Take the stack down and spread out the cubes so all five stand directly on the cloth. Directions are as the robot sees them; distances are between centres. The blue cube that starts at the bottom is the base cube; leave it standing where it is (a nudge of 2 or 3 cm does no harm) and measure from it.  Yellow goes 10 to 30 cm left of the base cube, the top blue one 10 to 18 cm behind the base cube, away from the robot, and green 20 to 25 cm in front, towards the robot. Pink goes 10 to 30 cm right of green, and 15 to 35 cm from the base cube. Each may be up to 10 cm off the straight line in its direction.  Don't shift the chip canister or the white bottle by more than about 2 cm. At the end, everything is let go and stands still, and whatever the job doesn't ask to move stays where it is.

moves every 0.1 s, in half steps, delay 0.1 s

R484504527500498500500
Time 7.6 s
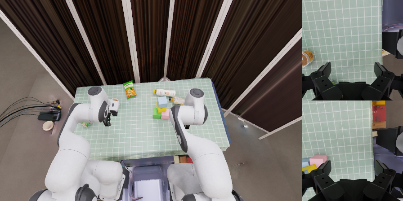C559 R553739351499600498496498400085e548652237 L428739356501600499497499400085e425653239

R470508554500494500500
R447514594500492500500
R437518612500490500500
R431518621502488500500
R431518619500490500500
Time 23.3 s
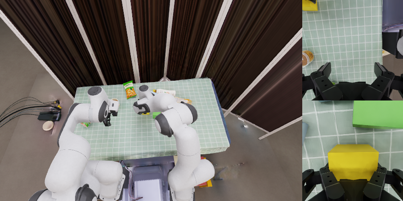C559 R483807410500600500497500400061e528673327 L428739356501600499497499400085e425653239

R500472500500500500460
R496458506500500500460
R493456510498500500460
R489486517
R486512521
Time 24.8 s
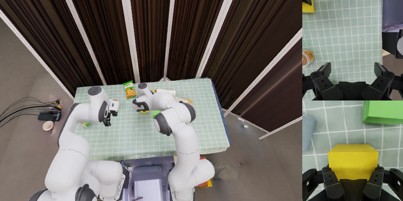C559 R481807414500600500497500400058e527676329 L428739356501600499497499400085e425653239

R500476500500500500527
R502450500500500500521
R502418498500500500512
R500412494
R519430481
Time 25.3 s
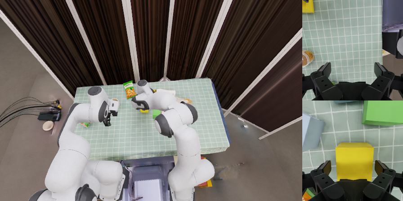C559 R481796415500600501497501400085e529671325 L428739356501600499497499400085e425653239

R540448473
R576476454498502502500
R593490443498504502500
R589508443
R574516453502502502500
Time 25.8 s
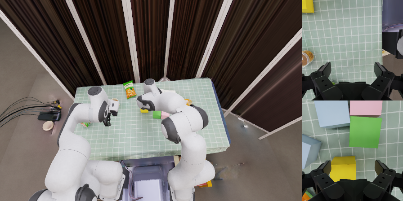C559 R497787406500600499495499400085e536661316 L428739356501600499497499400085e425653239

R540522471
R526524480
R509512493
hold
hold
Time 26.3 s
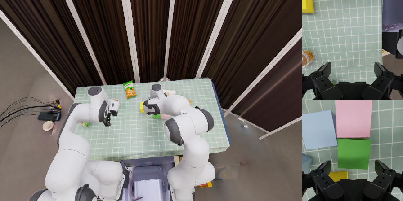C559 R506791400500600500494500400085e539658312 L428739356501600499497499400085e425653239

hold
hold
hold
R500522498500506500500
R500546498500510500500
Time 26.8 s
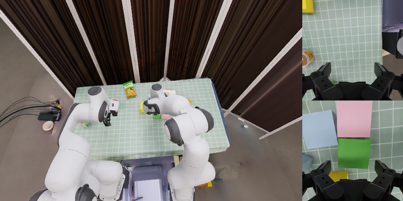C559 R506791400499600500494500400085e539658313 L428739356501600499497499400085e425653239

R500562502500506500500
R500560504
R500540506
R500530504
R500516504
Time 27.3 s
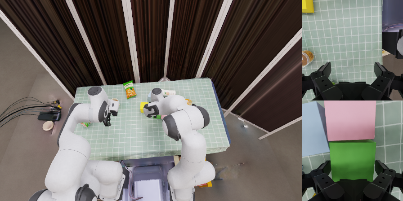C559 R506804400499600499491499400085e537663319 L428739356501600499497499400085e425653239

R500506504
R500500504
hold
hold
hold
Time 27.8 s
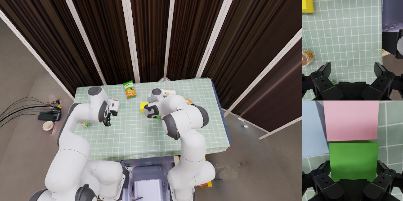C559 R506805400499600500490500400085e537664320 L428739356501600499497499400085e425653239

hold
hold
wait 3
R500500502500502500460
R500498500500502500460
R500498500500500500460
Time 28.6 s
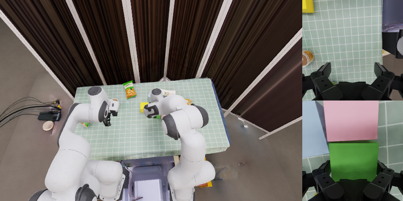C559 R506805400499600500490500401077e537664320 L428739356501600499497499400085e425653239

R500498498500500500460
R500470498500500500460
R500442498500500500460
R500394498500500500460
R498372496498500502460
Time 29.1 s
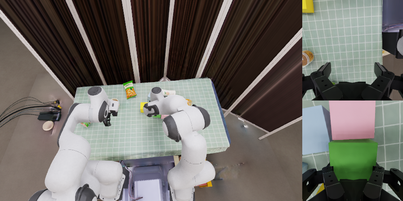C559 R506797401500600501490501401059e538661315 L428739356501600499497499400085e425653239

R505380480498490502490
R514400469498480502490
R532450428500464500490
R544480397500450500490
R554520376500446502490
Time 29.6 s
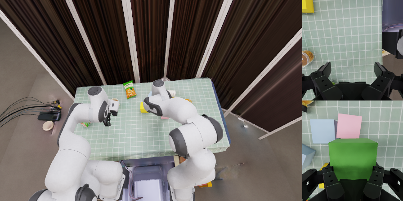C559 R510773391500600500511500401058e542650296 L428739356501600499497499400085e425653239

R553536382500444504490
R548558395500448502490
R545568403502452502490
R531578430502462502490
R524584452502472502490
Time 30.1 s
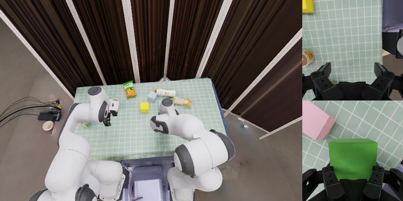C559 R523786363500600499555499417058e546646282 L428739356501600499497499400085e425653239

R507578484502486500490
R502572498
R500548506
R500534504
R502514504
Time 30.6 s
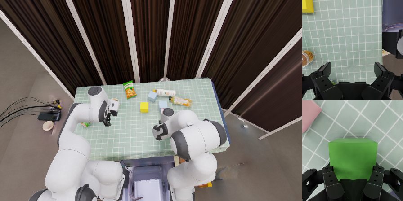C559 R524804359500600500563500422058e544649295 L428739356501600499497499400085e425653239

R500504502
hold
hold
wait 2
R502498500500500500527
R502498500500500500527
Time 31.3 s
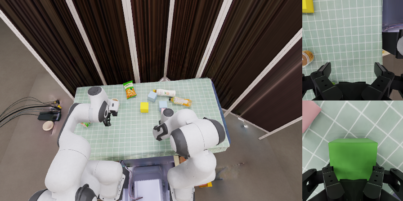C559 R524805359500600500563500422058e544650296 L428739356501600499497499400085e425653239

R500472500500500500527
R500448498498498500520
R498420498498498500512
R500414498
R502434526500484502500
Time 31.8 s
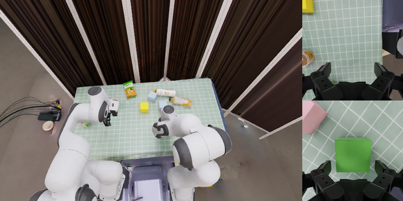C559 R525793360500600500563500423085e545647287 L428739356501600499497499400085e425653239

R504456552500466502500
R505486589498452502500
R508498605498442500500
R507508613498440500500
R508512609498442500500
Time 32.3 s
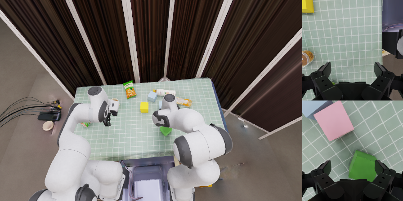C559 R526785378500600500588500453085e546648289 L428739356501600499497499400085e425653239

R507518593498448500500
R504522581500456502500
R502524552500470502500
R499524536500480502500
R497514514500490500500
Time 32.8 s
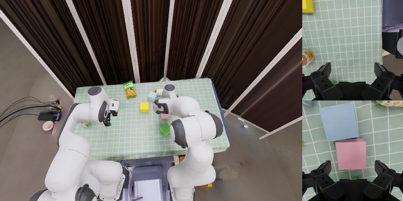C559 R528790398500600499600500491085e545654307 L428739356501600499497499400085e425653239

R498504506
hold
hold
hold
hold
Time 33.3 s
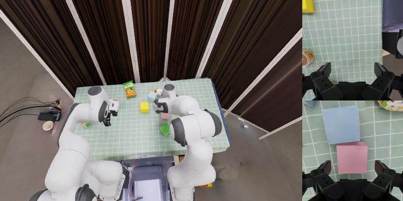C559 R528791399500600499600500493085e545656309 L428739356501600499497499400085e425653239

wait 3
R498522502
R498546502
R498564502
R500562502
R500540504
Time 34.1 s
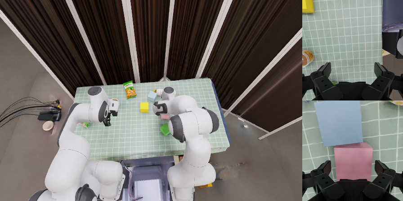C559 R527800399500600499600500493085e544659314 L428739356501600499497499400085e425653239

R502528504
R502514504
R502506502
hold
hold
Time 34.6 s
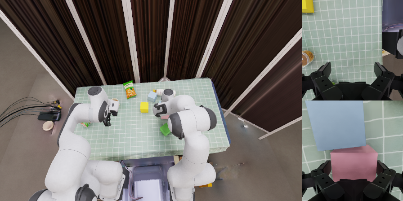C559 R527805399500600499600500493085e544661318 L428739356501600499497499400085e425653239

R502500500500500500460
R502500500500500500460
R502498500500500500460
R500498500500500500460
R506480494500500500460
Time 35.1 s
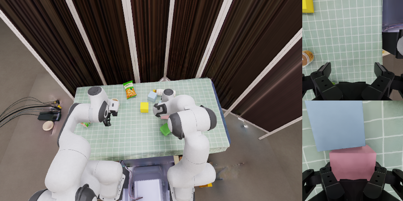C559 R527805399500600499600500493060e544661317 L428739356501600499497499400085e425653239

R515464487500500500460
R547458457500500500460
R571466431498500500460
R589486410
R587490416
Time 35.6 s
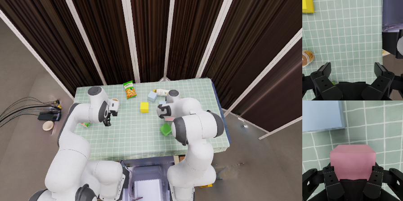C559 R538798389500600498600499493057e547655308 L428739356501600499497499400085e425653239

R582496420
R582500422
R571506433
R561510440
R543520459
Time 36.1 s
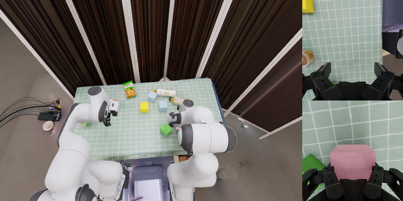C559 R559798370500600498600500493057e552649296 L428739356501600499497499400085e425653239

R532528468
R515530487
R504530496
R498516504
R498506504
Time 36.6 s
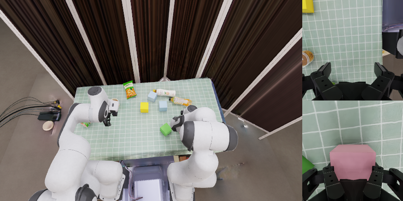C559 R564804364500600499600500493057e554650298 L428739356501600499497499400085e425653239

R498498504
hold
hold
hold
R498498500500498500528
R500498500500500500528
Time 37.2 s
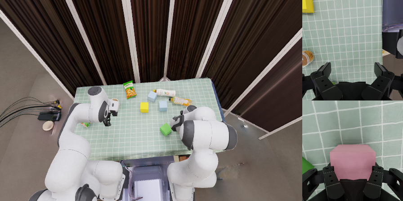C559 R564804365500600499600500493057e554650298 L428739356501600499497499400085e425653239

R500472500500500500528
R500446500500500500521
R500402494500500500513
R501382488500500500505
R500388478
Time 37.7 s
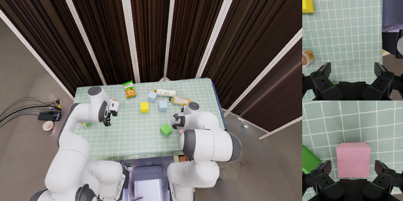C559 R564791365500600500600500493085e553647285 L428739356501600499497499400085e425653239

R500406474
R500442474
R501458482
R503484490
R504496496
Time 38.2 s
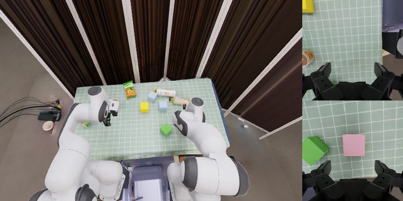C559 R563772360499600499600501493085e550645262 L428739356501600499497499400085e425653239

R504504500
R504502502
R504502502
hold
hold
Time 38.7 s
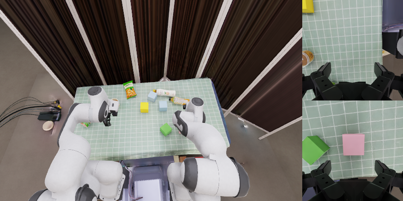C559 R563772360500600499600500493085e550645261 L428739356501600499497499400085e425653239

hold
hold
hold
hold
hold
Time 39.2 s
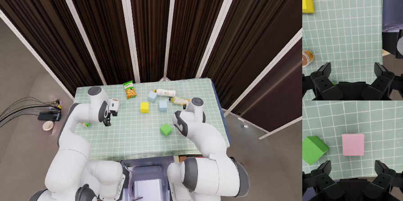C559 R563772360500600499600500493085e550645261 L428739356501600499497499400085e425653239

hold
hold
hold
hold
hold
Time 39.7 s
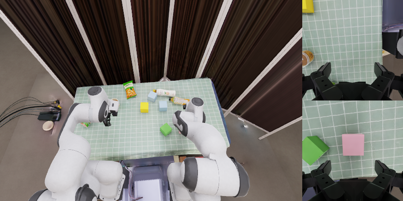C559 R563772360500600499600500493085e550645261 L428739356501600499497499400085e425653239

hold
hold
hold
hold
hold
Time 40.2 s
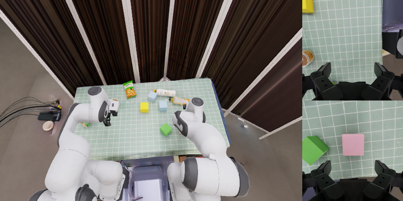C559 R563772360500600499600500493085e550645261 L428739356501600499497499400085e425653239

done
